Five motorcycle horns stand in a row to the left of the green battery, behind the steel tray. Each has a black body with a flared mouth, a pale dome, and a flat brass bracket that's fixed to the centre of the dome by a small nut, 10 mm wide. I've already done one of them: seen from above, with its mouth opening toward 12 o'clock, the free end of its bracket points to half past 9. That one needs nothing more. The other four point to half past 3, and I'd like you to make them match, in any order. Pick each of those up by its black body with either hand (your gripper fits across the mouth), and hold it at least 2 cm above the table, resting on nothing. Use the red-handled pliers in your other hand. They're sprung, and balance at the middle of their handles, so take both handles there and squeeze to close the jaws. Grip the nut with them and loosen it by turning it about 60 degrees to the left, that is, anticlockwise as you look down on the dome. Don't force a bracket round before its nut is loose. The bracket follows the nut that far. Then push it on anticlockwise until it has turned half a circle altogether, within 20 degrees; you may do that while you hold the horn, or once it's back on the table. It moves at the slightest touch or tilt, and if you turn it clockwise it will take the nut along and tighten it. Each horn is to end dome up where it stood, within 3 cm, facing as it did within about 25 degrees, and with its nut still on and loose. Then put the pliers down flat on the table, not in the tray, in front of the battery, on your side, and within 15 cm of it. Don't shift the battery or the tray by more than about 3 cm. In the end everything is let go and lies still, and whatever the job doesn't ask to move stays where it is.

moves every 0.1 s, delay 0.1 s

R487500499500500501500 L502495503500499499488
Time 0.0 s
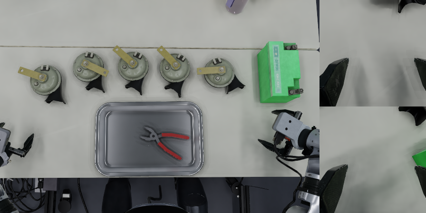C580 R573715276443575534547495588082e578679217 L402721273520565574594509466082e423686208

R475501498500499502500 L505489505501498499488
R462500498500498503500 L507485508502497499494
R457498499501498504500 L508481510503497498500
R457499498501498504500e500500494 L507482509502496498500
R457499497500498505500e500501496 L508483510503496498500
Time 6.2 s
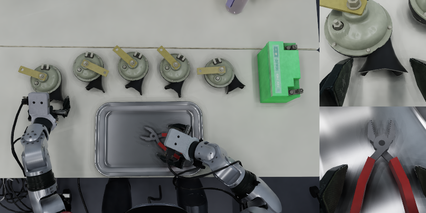C580 R503728267428564526537504593082e564698226 L426724297504560580600498496070e434698223

R500500500500499500467 L500500500500500500460
R500500499500499500467 L500500500500500500460
R500500499500500500480 L500500500500500500460
R501500500500500499494 L500500500500500500460
R500500500500500500495 L500499500500500500460
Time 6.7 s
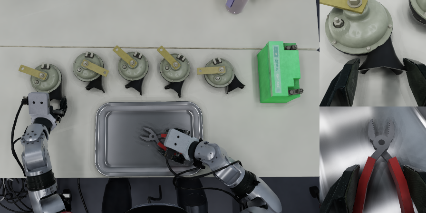C580 R503728267427564525536504593053e564698226 L426724297504560580600498496054e434698223

L500500500500500500460
hold
R500493500500501499506 L500486500
R500486500500502499500 L500473500
R501476501500504500500 L502455499
R499469501500504501500 L504440502503502501490
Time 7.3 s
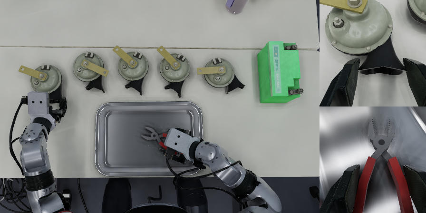C580 R504726267429565527538503592053e563698227 L426721296504563578600498497054e433697224

R502467502499504501500 L517448498503505501490
R505467504499504500500 L528466493501508500490
R506476503499503500500 L527481493501508499490
R507480503499503500500 L529488494502508500490
R509481504498503500500 L533492494502509500490
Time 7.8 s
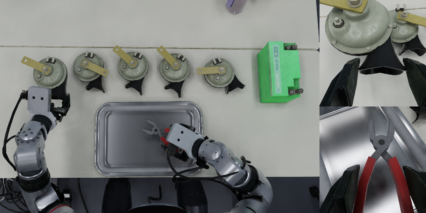C580 R505713269431565532544502590053e560697234 L434705295510562577599498488054e431693229

R508478505 L541494493502511500490
R505485501497501501500 L529494496503509500490
R505485503498501502500 L532496494502510499490
R508482506498502502500 L535497493502510500490
R511478510499503501500 L542497492502512500490
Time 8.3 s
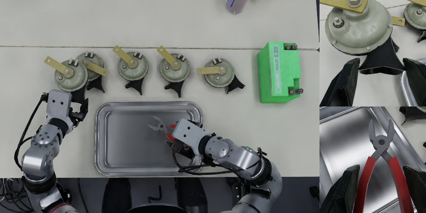C580 R509706272433567533546502589053e564690239 L447704292520562576597499476054e433694230

R507484506498502502500 L534498493501510499490
R507484506498502502500 L533497493501510499490
R509482508499502502500e514475500 L536498493501510499490
R511477510499503501500e516469499 L545498491501513499490
R505483507499502503500 L533498493500509499490
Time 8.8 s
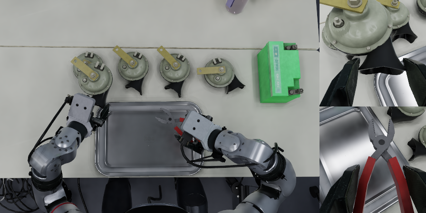C580 R515699275436568536549500587053e568682241 L462704289531561573592499462054e435695232

R500485507498501504500 L532498492500509499490
R504485512499502503500 L536499492500510499490e501496507
R507481516499503501500e506475502 L544500490500512498490e501494509
R507487513499503501500e508476497 L532499493500508498490
R504489514499503502500 L533497493500509497490
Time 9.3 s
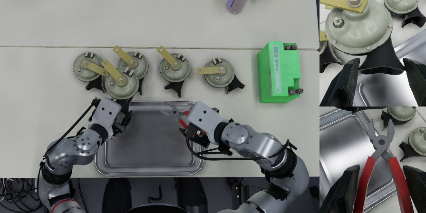C580 R518692279437569537552501586053e571673242 L478705286542561567585500447054e437695236

R499491512499502503500 L532498494500508498490
R502489516501503502500 L534498493500509498490e503493511
R502492513e501487500 L528499494500507498490e499491509
R502493510e503486498 L519499496500504499490
R500493510 L519497496500504497490
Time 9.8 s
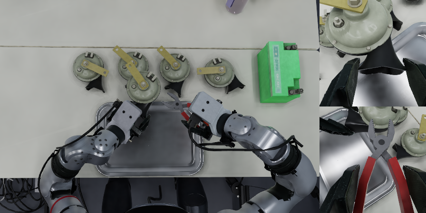C580 R518690282437569536552503585053e571668242 L488705284548561563579500439054e438693240

R497494509500501503500 L516497498500504498490
R499493511501502502500 L515497498500503498490e501495506
R499493510501502502500 L512497499500502498490e500494506
R499494509e500492501 L510497499500501498490
R499494509e500491500 L512496499500502497490
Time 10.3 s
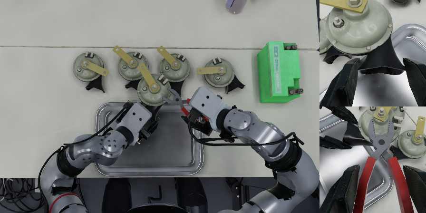C580 R518690285437569536553503585053e571666243 L494705282551561560576500435054e439691242

R499493509501502502500 L511496500500502497490
R498494507501501503500 L509496501
R499493506501501503500 L506496502
R499493505502501503500 L503496502
R500494505 L502496502
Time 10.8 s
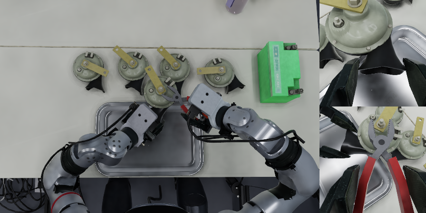C580 R517690286437569536553504585053e571664243 L497705281554561558574499432054e440692243

R499493505502501502500 L502496502
R500493504 L502496502
R500494504 L502496502
R500496503 L501496502
R500497502 L501497502
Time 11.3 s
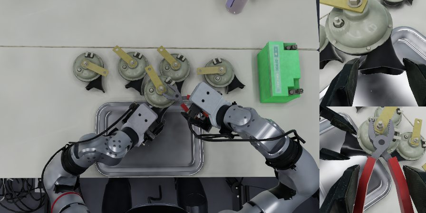C580 R517689287437568537554504584053e571664243 L497705281554561558574498433054e441692243

R499498501 L500497502
L500498502
hold
hold
hold
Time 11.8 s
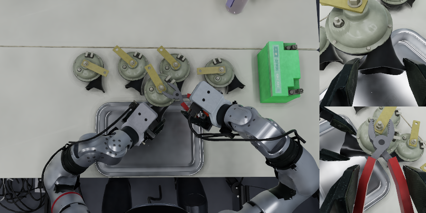C580 R517688287436567538554503584053e571664244 L497705282554560559574498433054e441692243

hold
R496504502
R493507504
R492508505
R497506504500502499500
R498506503
R497506503
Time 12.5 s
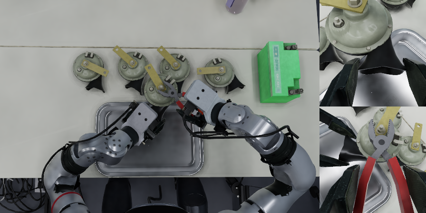C580 R515690289437567539554503584053e569665245 L497704282554560559574498433054e441692243

R495508502
R495508503
R495507503
R498505502
R500502501
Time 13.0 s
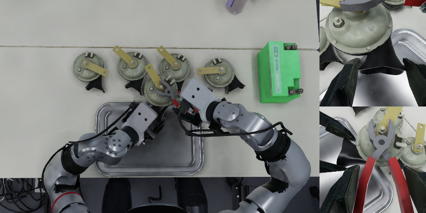C580 R512693290436567538554504584053e568667247 L497704282554560559574498433054e441692243

hold
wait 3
R501501500500500500490
hold
R501501500500500500460
R501501500500500500460
